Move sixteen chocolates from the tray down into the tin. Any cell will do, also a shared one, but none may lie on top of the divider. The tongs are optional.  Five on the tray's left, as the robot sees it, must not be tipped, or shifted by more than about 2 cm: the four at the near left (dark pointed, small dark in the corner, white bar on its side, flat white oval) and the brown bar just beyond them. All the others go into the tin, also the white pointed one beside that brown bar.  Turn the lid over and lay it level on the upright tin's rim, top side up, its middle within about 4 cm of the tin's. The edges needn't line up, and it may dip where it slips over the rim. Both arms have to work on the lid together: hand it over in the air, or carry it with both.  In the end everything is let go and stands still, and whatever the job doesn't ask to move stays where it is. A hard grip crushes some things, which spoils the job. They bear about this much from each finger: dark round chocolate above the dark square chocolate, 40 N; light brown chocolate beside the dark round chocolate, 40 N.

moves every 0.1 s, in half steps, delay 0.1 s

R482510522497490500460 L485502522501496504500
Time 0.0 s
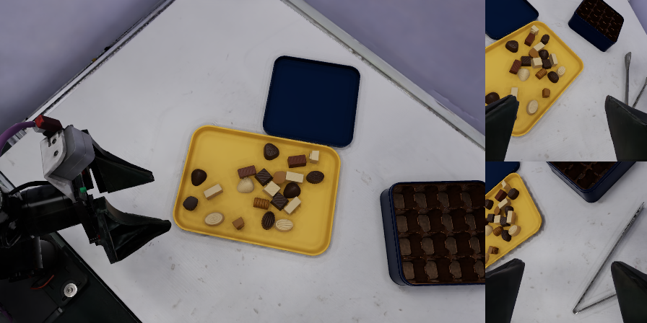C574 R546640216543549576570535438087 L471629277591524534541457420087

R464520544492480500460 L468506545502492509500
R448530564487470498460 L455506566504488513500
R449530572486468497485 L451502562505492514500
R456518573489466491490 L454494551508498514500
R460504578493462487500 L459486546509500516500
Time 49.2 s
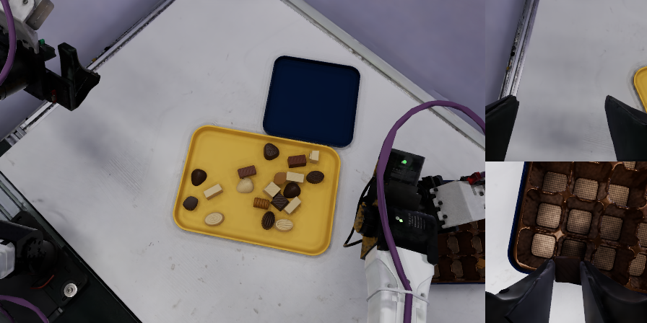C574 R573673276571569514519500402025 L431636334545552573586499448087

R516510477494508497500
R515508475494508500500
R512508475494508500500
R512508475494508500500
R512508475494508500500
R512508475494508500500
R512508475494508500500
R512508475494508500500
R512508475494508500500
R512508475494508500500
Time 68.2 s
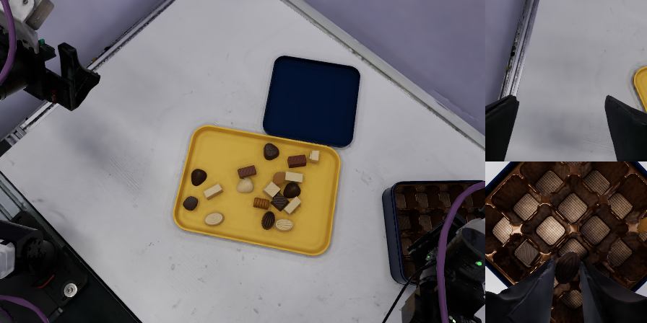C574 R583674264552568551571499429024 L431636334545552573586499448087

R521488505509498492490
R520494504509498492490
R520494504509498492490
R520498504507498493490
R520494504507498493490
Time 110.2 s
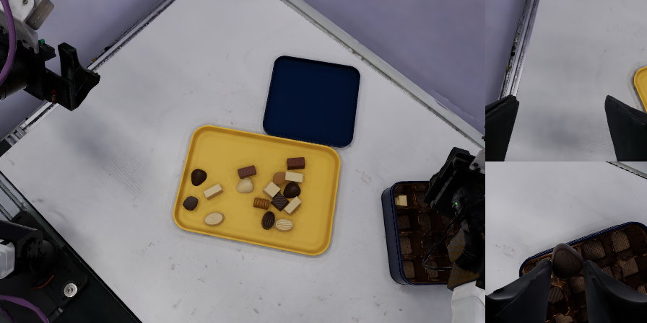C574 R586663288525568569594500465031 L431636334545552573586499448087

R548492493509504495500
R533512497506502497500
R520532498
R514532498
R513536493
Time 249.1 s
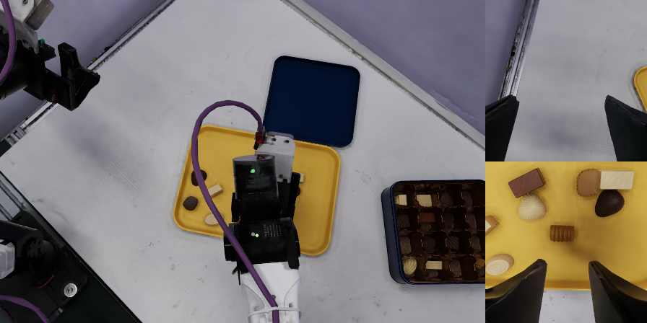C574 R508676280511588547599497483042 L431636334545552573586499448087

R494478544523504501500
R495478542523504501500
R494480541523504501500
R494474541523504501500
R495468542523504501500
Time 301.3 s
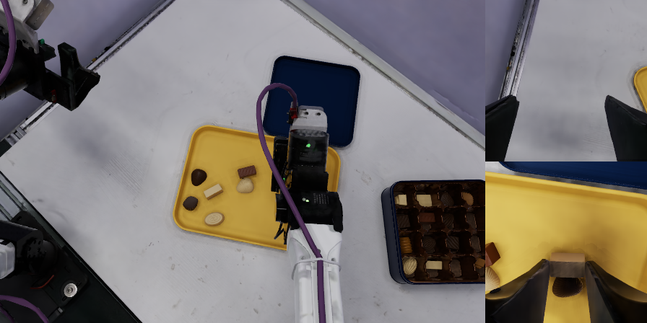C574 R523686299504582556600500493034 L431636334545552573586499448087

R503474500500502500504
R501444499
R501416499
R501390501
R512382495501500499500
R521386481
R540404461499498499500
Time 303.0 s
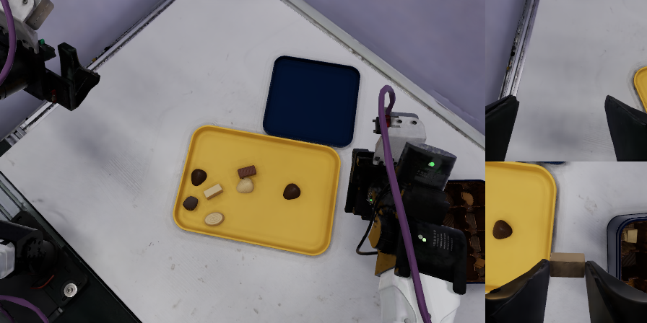C574 R551662284505582556600500491034 L431636334545552573586499448087

R560444447513488499500
R560446450514488498500
R561448457516488496500
R561452457516486496500
R560454461516486496500
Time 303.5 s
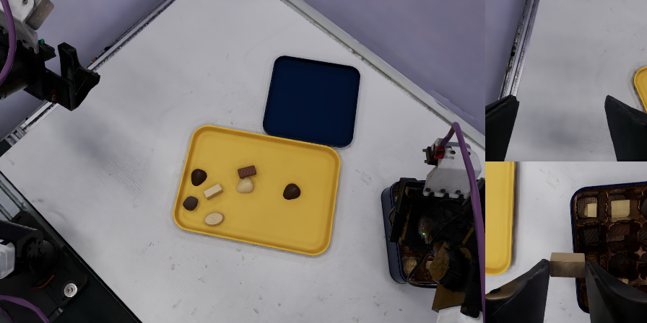C574 R567662273503582557600501492034 L431636334545552573586499448087

R558456460516486496500
R560456458516486496500
R558458460516486496500
R558458460516486496500
R557464461514486495500
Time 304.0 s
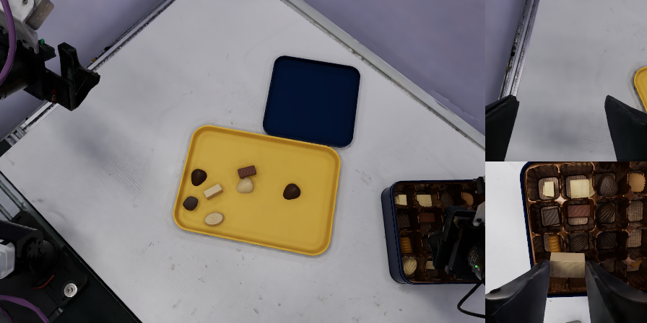C574 R582662264502580560600502494034 L431636334545552573586499448087

R555470460513486496500
R545488466511486498500
R535506473510488499500
R516508488506488500500
R501524499504488502500
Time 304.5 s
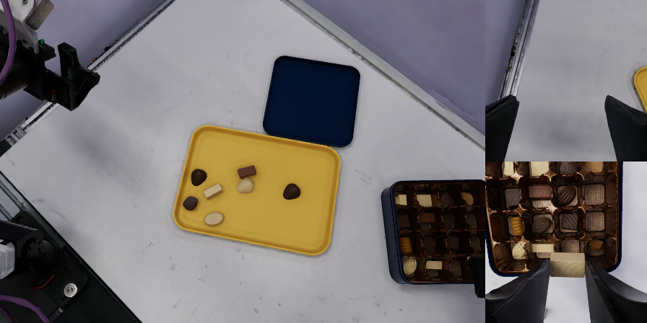C574 R595662256503577564600499495034 L431636334545552573586499448087

R496530504504488502500
R494524505506490503500
R496522504506492503500
R500518506507494502500
R497512506506494500500
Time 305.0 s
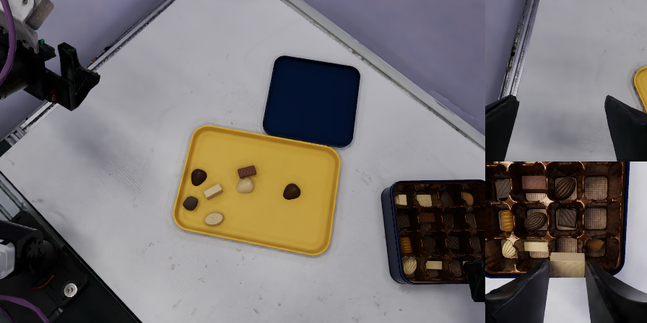C574 R596668255501577563600500498034 L431636334545552573586499448087

R495512507506494500500
R494510508506496500500
R494508508504496502500
R493508507504496502500
R494506508504496502500
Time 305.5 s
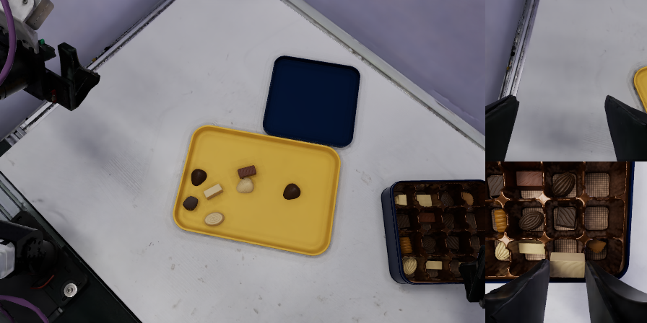C574 R597672254501577564600500499034 L431636334545552573586499448087

R493506507504496502500
R491506505504496502500
R491504505503496503500
R491500505503496503500
R493494507503496503500
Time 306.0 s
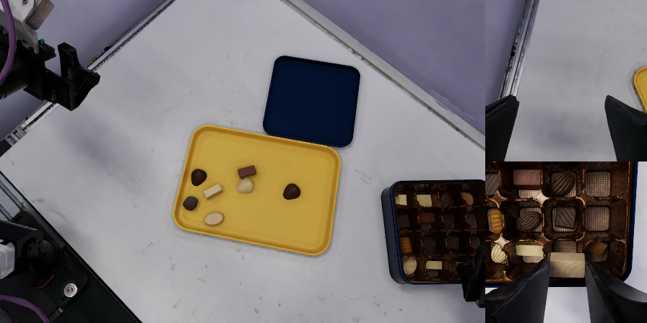C574 R597674255502577564600499499034 L431636334545552573586499448087

R493492507504496502500
R493492507504496502500
R493492507504496502500
R491492505503496503500
R491494505503496503500
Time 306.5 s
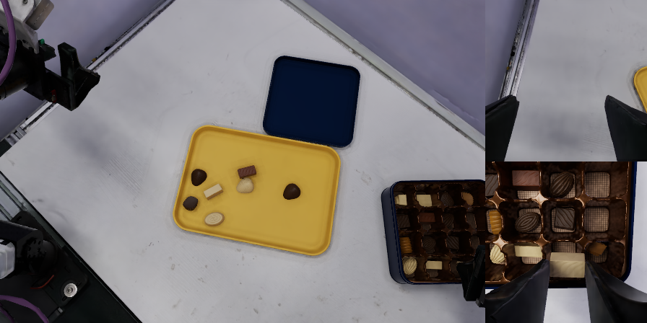C574 R597674255502577564600499499034 L431636334545552573586499448087

R493494504503496503500
R491494502503496503500
R491494502503496503500
R493494504
R493494504
R493494504
R493494504
R493494504
R494494503
R494494503
R497496500
R497496500
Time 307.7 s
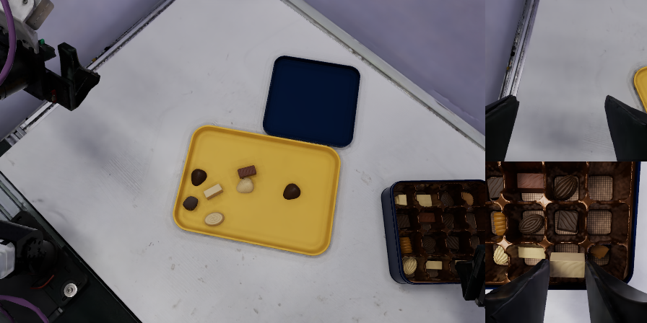C574 R596674255500576565600500500034 L431636334545552573586499448087

R497496500
R497496500
R499496499
R499496499
R499496499
R497500497
R497504497
R497508497
R497512497
R497516497
R499516499
R500514500
R501512501
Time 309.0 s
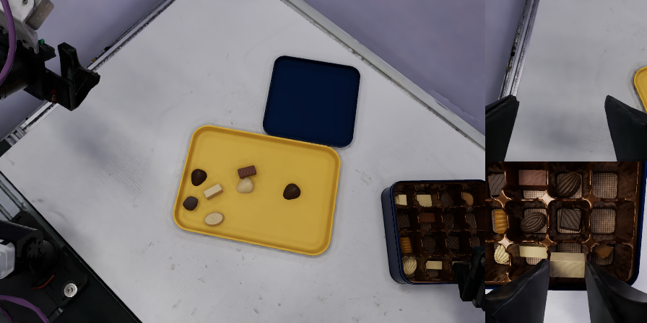C574 R595675255499576565600501500034 L431636334545552573586499448087

R501510501
R501508501
R500508500
R500508500
R500508500
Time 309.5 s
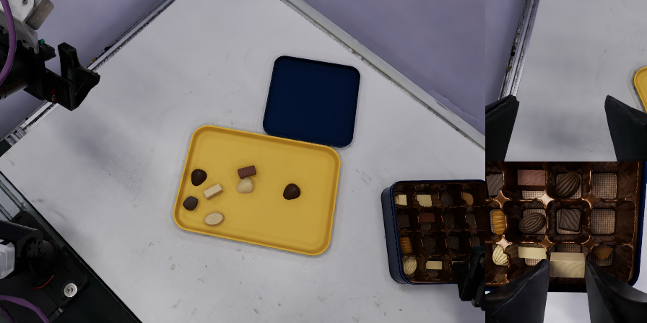C574 R595676255499576565600501500034 L431636334545552573586499448087

R501504501
hold
R500504500
R500504500
hold
hold
R500504500
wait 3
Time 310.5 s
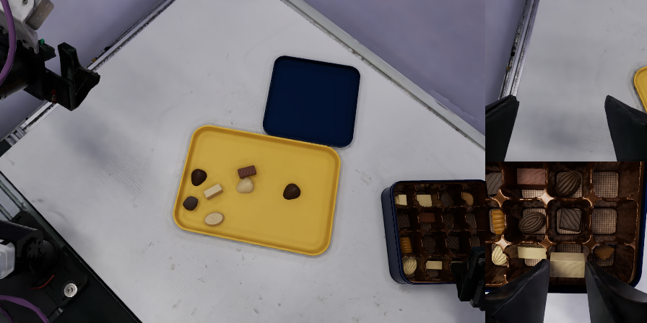C574 R595677255499576565600500500034 L431636334545552573586499448087

R500502500500500500514
R500502500500500500506
hold
hold
hold
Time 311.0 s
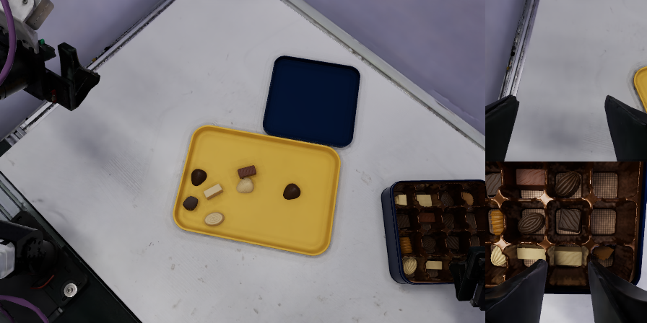C574 R596677255500576566600500500040 L431636334545552573586499448087

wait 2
R501470501504500496500
R503440503509500492500
R503412503512500486500
R506384503518500481500
R501358504516500482500
R498346504513500485500
R477362513510500490500
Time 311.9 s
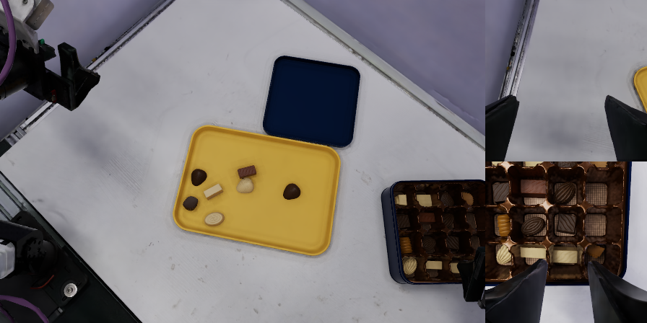C574 R596668256503573569600496500040 L431636334545552573586499448087

R452380522510502493500
R427410524510504499507
R407426535513506499507
R405444536516510499506
R415454538518514499500
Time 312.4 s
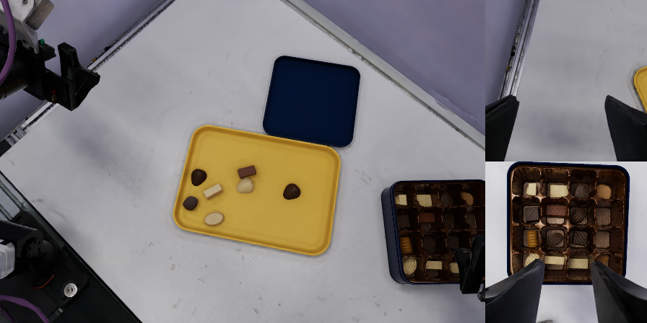C574 R586656260502569572600495502046 L431636334545552573586499448087

R426452544524516497500
R432448547527518494500
R432444550531520493500
R434440553534520493500
R436442554537520493500
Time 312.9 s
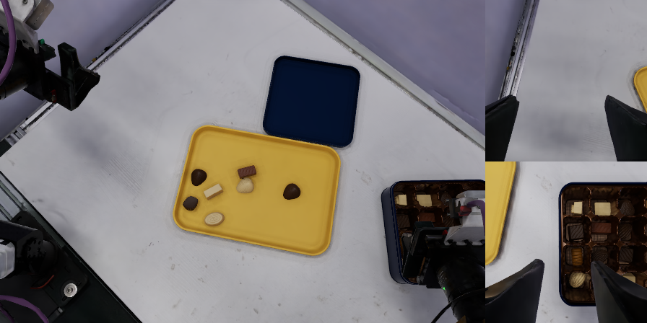C574 R568658266503565576600497499047 L431636334545552573586499448087

R438444554537522493500
R438450554537522493500
R438452554538522494500
R438456554541522495500
R443456553541524495500
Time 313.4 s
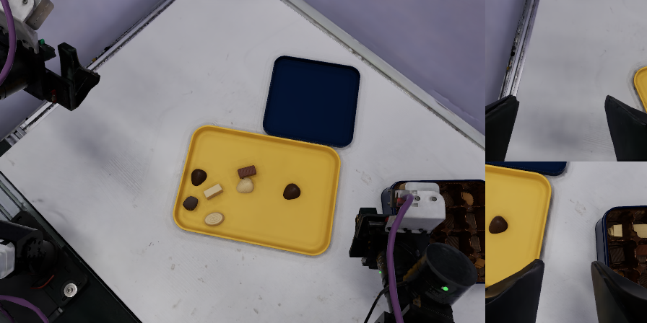C574 R551661274506556583600498494047 L431636334545552573586499448087

R444456554541524495500
R445456556544522495500
R445464556543522496500
R446480553538522497500
R446496553534522499500
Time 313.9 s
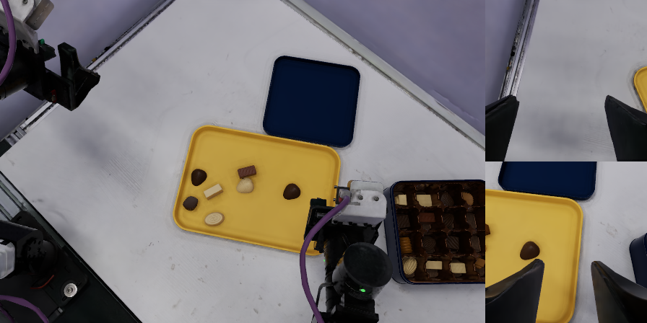C574 R536663281511542590599497490047 L431636334545552573586499448087

R446502550533522500500
R457508542533522500500
R469510537531522501500
R488496528528520501500
R499494523525518501500
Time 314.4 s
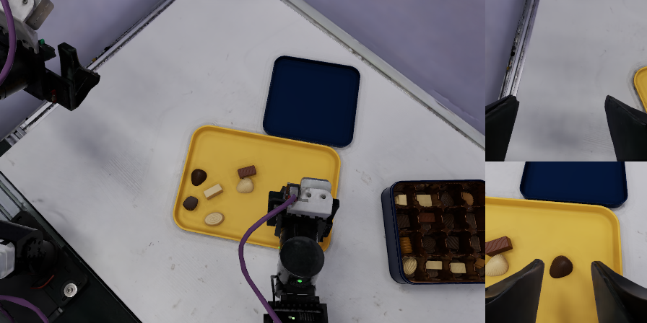C574 R523672288515533593599497486047 L431636334545552573586499448087

R502490520523516501500
R504486516520514501500
R500496511515512502500
R500498508513510502500
R501494510513510502500
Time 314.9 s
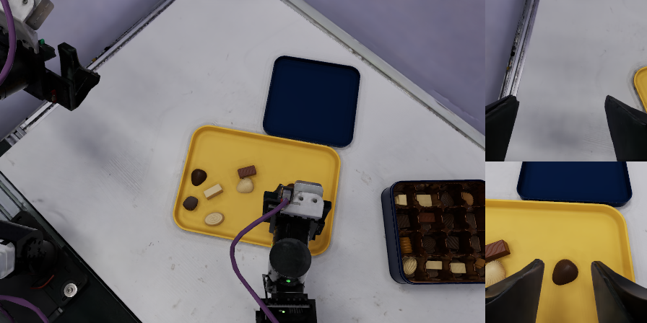C574 R523677290518528594598497482047 L431636334545552573586499448087

R501496507511508503500
R501494507511508503500
R501492507511508503500
R501492507510508502500
R501494507510508502500
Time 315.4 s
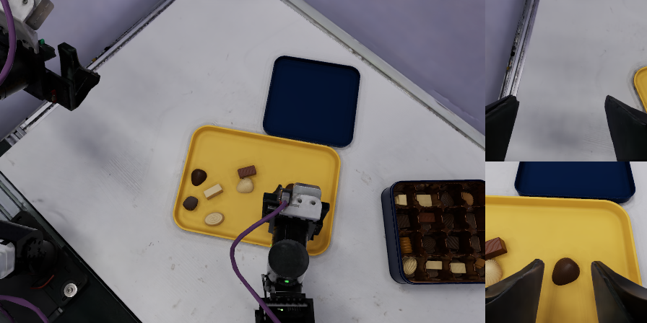C574 R522680290518527594598497482047 L431636334545552573586499448087

R500494506510508502500
R500494506510508502500
R501490504508508503500
R503484506510508502500
R503480506510508502500
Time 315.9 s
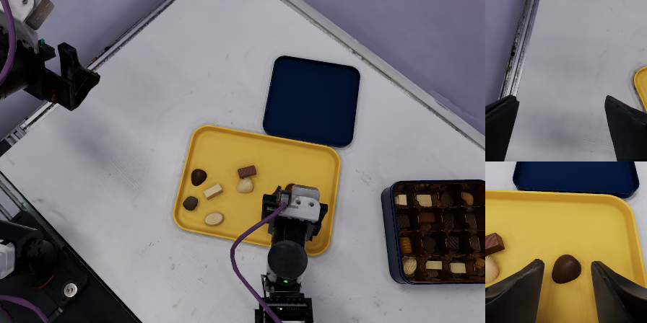C574 R522682290518527594598497482047 L431636334545552573586499448087

R503480506510508502500
R503482506508508503500
R501484504507508502500
R501484504507508502500
R501484504507508502500
R501484504507508502500
R501484504507508502500
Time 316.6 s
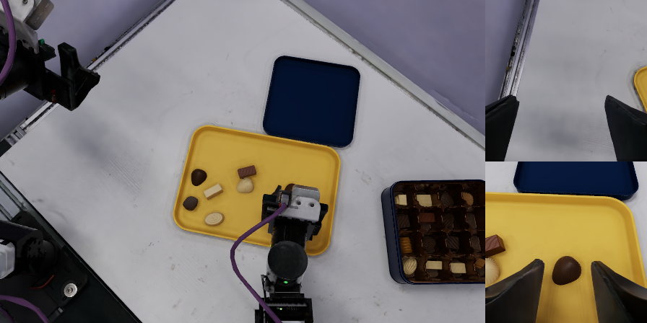C574 R522682290519526595598497481047 L431636334545552573586499448087

R501484504507508502500
R501486504506506503500
R504490504504504502500
R504492504
R503492503
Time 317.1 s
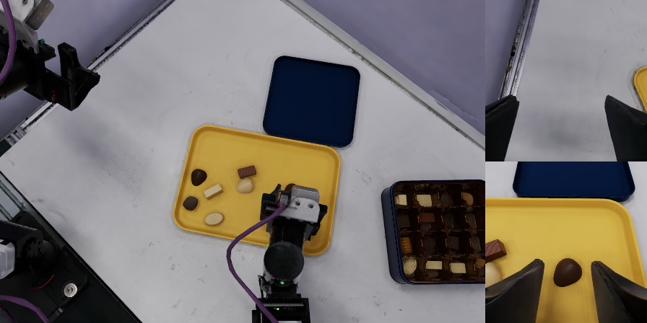C574 R522681290521525595598498479047 L431636334545552573586499448087

R503492503
R503492503
R503492503
R503492503
R503492503
R503492503
R503494503
R503494503
R503494503
R503494503
R503500503
R501504501
R501510501
R501518501500498500500
R501526501
R500528500
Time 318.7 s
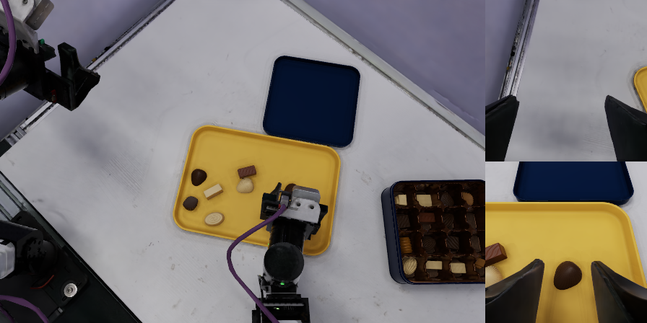C574 R522681291521523595598499478047 L431636334545552573586499448087

R497526500
R497522500
R497522500
R496524498
R496522498
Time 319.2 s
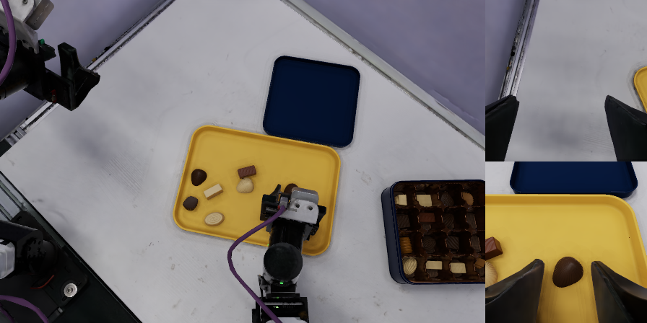C574 R522684291521523595598499478047 L431636334545552573586499448087

R496522498
R499518499
R499518499
R497514497
R496512498
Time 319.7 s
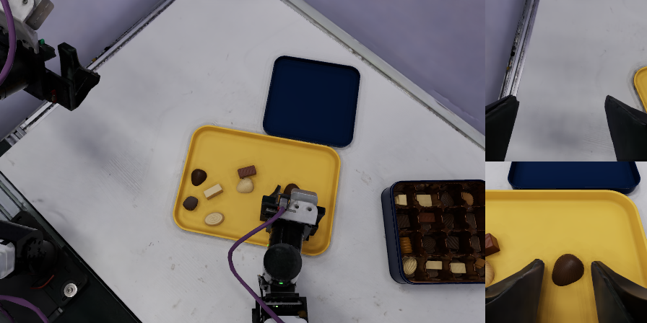C574 R522686291521523595598499478047 L431636334545552573586499448087

R496512498
R496512498
R497512497
R497512497
R497512497
R497514497
R497512497
R497512497
R496510498
R496510498
R496510498
R497510497
R497510497
R496510498
R496508498
R496508498
R497508497
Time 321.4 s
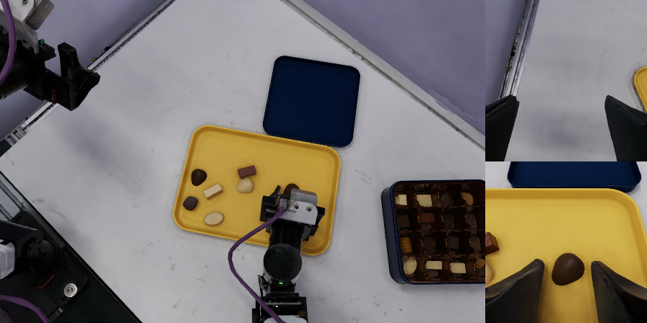C574 R522687291521523595598499479047 L431636334545552573586499448087

R497508497
R499508499
R496506498
R496508498
R496506498
R499506499
R499506499
R499506499
R496506498
R496508498
R497506497
R499506499
R499506499
R499506499
R499506499
R499506499
R499506499
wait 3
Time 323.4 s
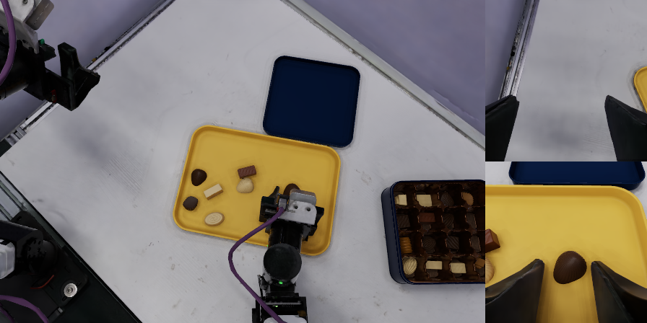C574 R522687291520523595598499479047 L431636334545552573586499448087

hold
R501500499500500500481
R501500499500500500481
R501500499500500500486
hold
hold
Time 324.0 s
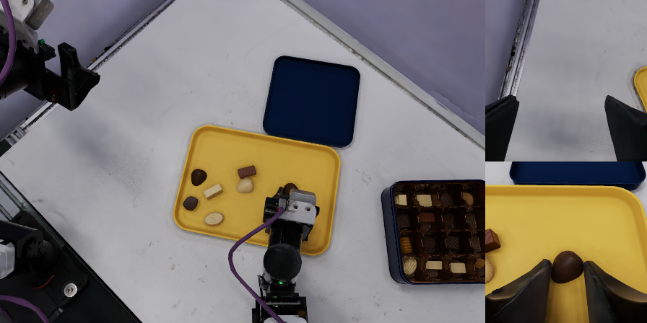C574 R522687291520523595598499480032 L431636334545552573586499448087

hold
R501472499500500500507
R501442499
R501414499497504500500
R501388499497506500500
R508372500499512501500
R516376499496520501500
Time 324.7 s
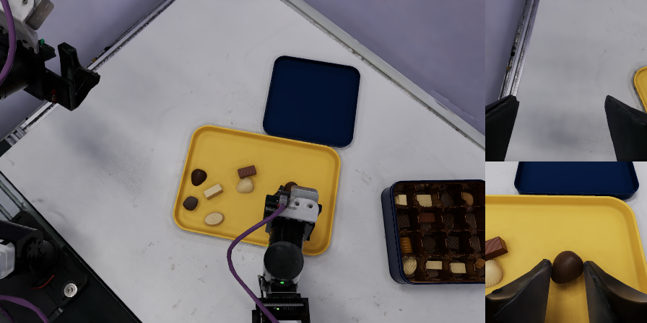C574 R522680290520525595598499479032 L431636334545552573586499448087

R538394494490526504500
R556410487486532505500
R573430476484534506500
R587440471484538506500
R602448466484540506500
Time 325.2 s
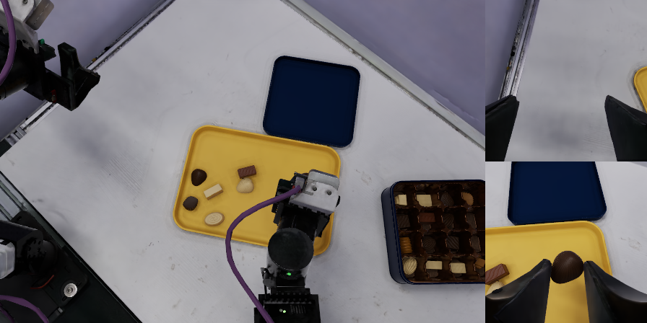C574 R528664290531530590595499468032 L431636334545552573586499448087

R602448466484542506500
R596444466486542508500
R593440465487542509500
R595444461487542509500
R598448459488544511500
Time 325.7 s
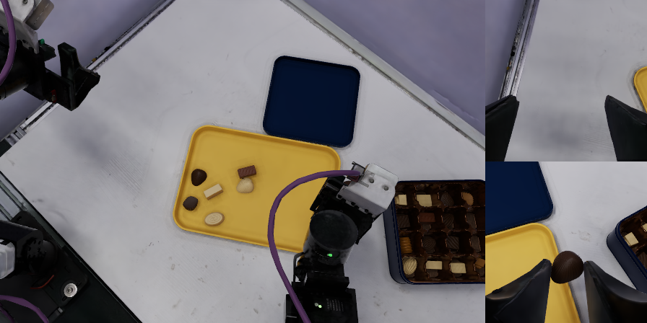C574 R546661286548541577585498448032 L431636334545552573586499448087

R598456456488544511500
R595464456487544512500
R594478454487544512500
R592492456482544513500
R592512453481544515500
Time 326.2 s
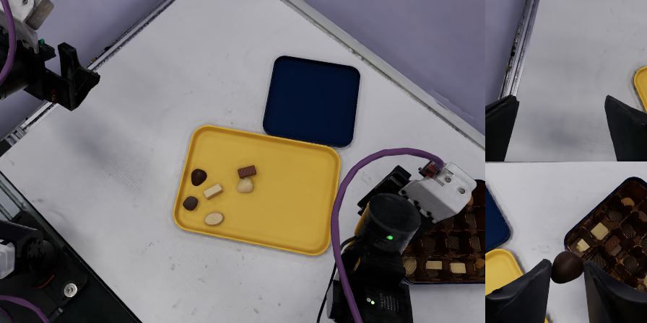C574 R564654281562548563571501429032 L431636334545552573586499448087

R592520453480542516500
R590518450481542515500
R590512450484540515500
R588506451485540514500
R587506450485538514500
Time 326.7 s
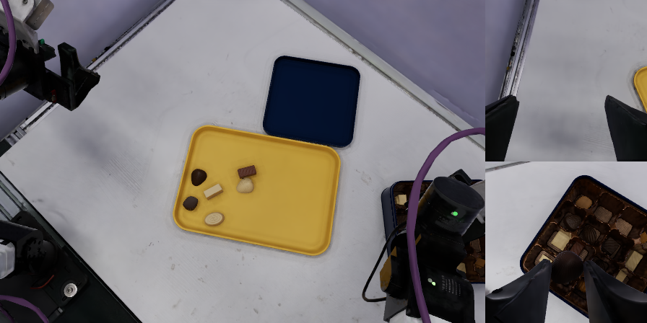C574 R582657276569558544553501415032 L431636334545552573586499448087

R587508450487536512500
R584510447487534512500
R580512448487532512500
R573510452488528511500
R547504462488520508500
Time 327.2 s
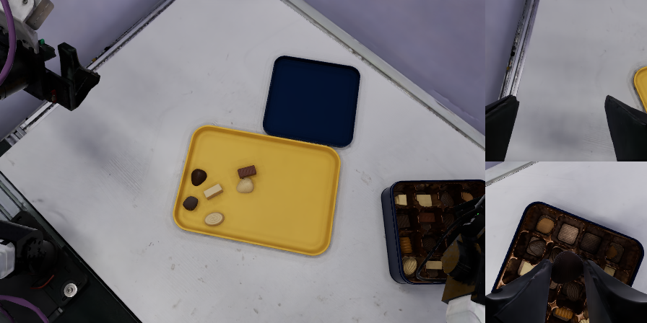C574 R599659271571565528536502407032 L431636334545552573586499448087

R531512466490516507500
R522514471491512505500
R518510478494510503500
R516514479494508503500
R516512482496506501500
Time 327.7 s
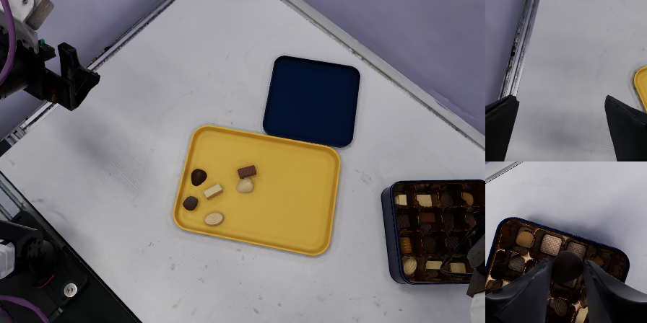C574 R606664267570568521529500404032 L431636334545552573586499448087

R512508486
R509510489
R506516492
R503518492
R502522490
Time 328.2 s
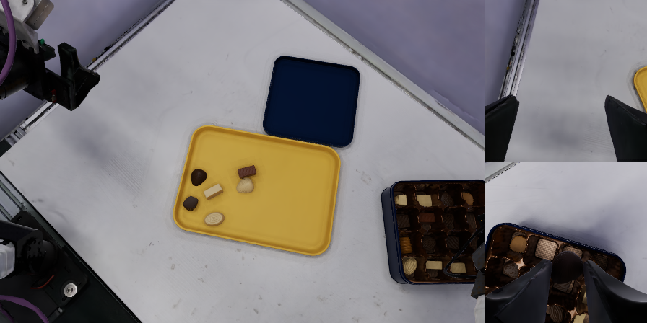C574 R608665266570568520528500404032 L431636334545552573586499448087

R503520492
R503520492
R503518492
R503516489
R503510492
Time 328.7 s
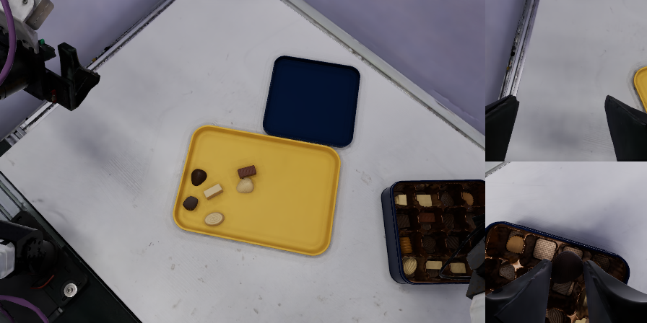C574 R608668266570568520528500404032 L431636334545552573586499448087

R503508492
R502504490
R502504490
R502504490
R502504490
R502504490
R502504490
R502504490
R502504490
R502504490
R502504490
R502504490
R500502492
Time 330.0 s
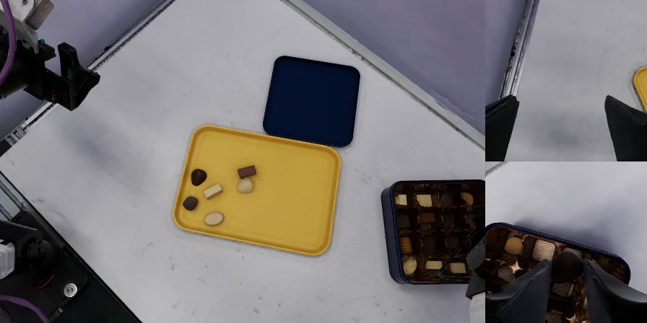C574 R608669266570568520528500404032 L431636334545552573586499448087

R499502493
R499502493
R499502493
R499502493
R499502493
R499502493
R497502494
R500500494
R499500496
R499500496
R499500496
R499500496
R499500496
R499508496
R496518496
R496526496
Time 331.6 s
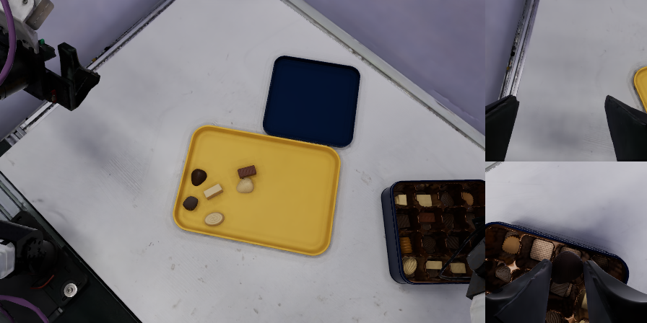C574 R608670265570569519528499404032 L431636334545552573586499448087

R499526499
R504516504
R505512509506502495500
R505512509504502496500
R505512506503502494500
